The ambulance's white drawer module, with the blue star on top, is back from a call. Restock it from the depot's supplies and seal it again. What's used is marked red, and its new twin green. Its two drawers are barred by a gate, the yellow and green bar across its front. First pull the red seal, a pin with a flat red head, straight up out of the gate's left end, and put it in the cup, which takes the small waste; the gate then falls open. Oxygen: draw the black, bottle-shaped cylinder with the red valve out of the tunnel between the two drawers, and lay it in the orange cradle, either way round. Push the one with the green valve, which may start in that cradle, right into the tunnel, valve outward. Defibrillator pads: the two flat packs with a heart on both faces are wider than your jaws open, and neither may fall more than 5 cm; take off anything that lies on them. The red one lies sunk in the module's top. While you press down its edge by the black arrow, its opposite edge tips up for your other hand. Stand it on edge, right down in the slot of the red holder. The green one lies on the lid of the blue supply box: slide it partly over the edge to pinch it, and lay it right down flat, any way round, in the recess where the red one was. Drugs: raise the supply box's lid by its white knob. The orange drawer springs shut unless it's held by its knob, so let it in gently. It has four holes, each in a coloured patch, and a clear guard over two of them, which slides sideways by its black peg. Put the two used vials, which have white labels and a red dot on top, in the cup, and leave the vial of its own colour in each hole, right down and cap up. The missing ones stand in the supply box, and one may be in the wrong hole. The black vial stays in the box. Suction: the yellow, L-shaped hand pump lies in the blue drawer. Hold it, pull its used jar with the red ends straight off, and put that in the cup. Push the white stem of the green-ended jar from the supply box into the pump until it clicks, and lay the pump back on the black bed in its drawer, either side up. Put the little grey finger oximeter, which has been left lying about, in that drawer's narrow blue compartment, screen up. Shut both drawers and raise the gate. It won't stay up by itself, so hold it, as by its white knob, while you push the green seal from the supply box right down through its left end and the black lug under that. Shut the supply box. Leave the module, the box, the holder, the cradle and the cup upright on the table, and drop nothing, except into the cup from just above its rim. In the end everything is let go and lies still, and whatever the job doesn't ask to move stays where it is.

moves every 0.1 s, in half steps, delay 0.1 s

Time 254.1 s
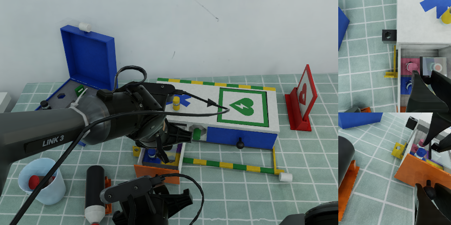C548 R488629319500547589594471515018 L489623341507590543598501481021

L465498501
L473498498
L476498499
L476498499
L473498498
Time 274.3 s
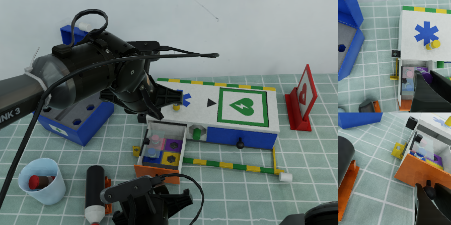C548 R488629319500547589594471515018 L488603346514588545598493484015

L560522486
L538546493495500503490
L519554500492498505490
L507554503491498508490
L503544505493500507490
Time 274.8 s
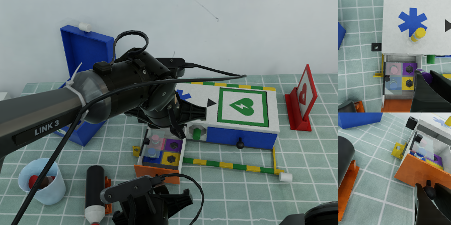C548 R488629319500547589594471515018 L497611342512590542598494483015

L503530505496500505490
L506522506498500504490
L506518506497500502490
L507514507497500502490
L505512508
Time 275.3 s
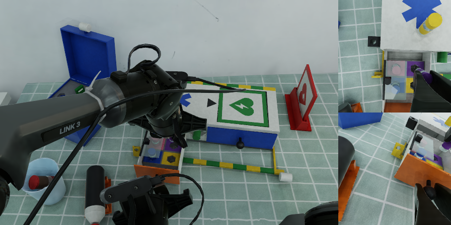C548 R488629319500547589594471515018 L497619342508593537599498484015

L504512507497500502490
L502512503
L502512503497500502490
L502508503
L502502503
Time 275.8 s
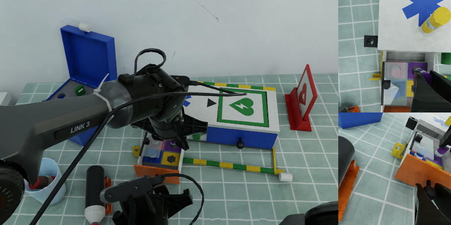C548 R488629319500547589594471515018 L497623343507593535599499484015

L502498503
L502496503
L502496503
L502496503
hold
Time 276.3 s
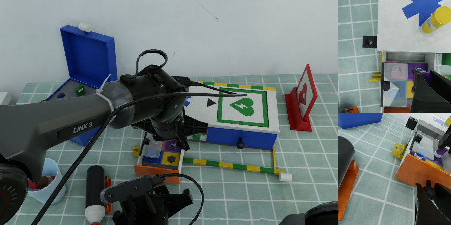C548 R488629319500547589594471515018 L497622343507593535599499483015

hold
hold
hold
hold
hold
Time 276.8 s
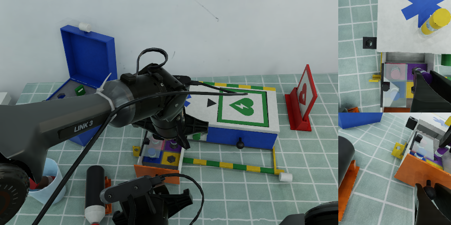C548 R488629319500547589594471515018 L497622343507593535599499483015

L499506498498500501490
L498512497497500502490
L498516497
L498518497498500504490
L498518497498500504490
L496518498496498505490
L498516497
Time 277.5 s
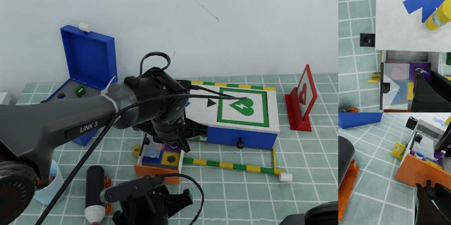C548 R488629319500547589594471515018 L497626343505594533599500483015

L498510497
L499506498
L499504498
hold
hold
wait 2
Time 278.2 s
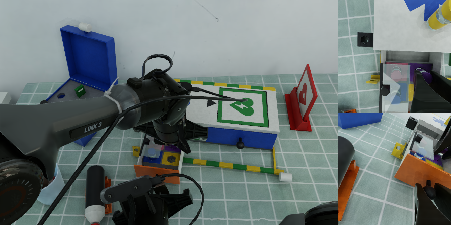C548 R488629319500547589594471515018 L497627343504595532599501484015

L499502498500500500514
L499502498500502500506
hold
hold
hold
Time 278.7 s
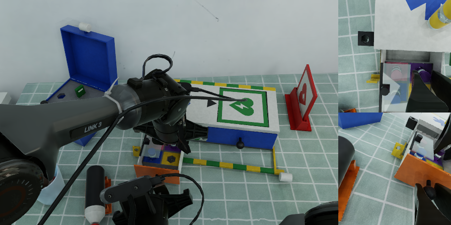C548 R488629319500547589594471515018 L497627343504595532599501484021

hold
hold
hold
hold
hold
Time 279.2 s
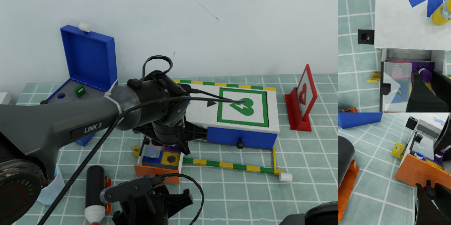C548 R488629319500547589594471515018 L496627342504595531599501484021

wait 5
L500458504502502499500
L502418506503506498500
L501392523507518496500
L503382538510528494500
L499392550510534494500
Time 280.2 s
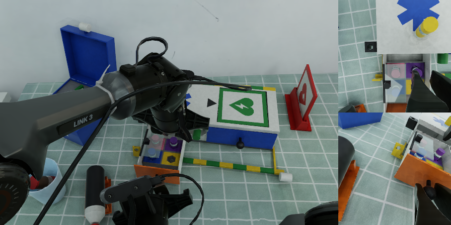C548 R488629319500547589594471515018 L497617344507594533597501476021

L499402555510534496500
L498436542508528497507
L498470530503520498507
L498500520500514500500
L500508519500510500500
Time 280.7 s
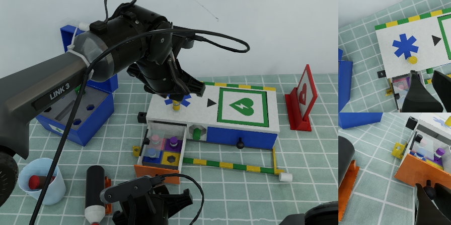C548 R488629319500547589594471515018 L498602354518591537590501456027

L500508519502510499500
L499504522502510496500
L501500521502508496500
L502498518
L503496512
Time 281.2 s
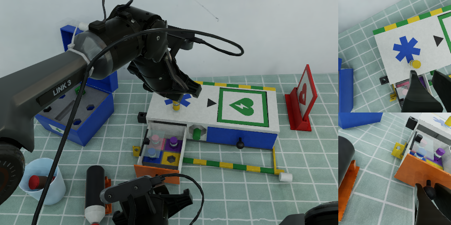C548 R488629319500547589594471515018 L498603356520591536586501450027

L502496511
L501496509
L501498509
L502498506
L500500504
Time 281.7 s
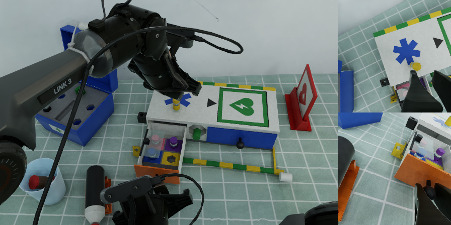C548 R488629319500547589594471515018 L498603357521591536586501450027

hold
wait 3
L503516505497500502500
L505528508493500504500
L504534507492498505500
L501534502490498506500
